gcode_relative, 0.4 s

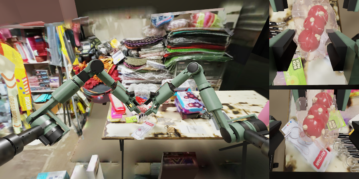R 665 -59 140, 1 64 -77, 100 -1 0, 75. L 671 -18 141, 0 -65 -76, -100 1 -1, 36. Base. Camera 99 -2 626, 85 1 -53, 1 -100 0

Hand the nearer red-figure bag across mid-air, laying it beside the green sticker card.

T1 G91 G1 X-6.2 Y-38.7 Z24.2 A-2.6 B0.1 C0.3 S75.3
T2 G91 G1 X-5.6 Y38.9 Z-3.4 A-0.1 B0.2 C3.3 S31.3
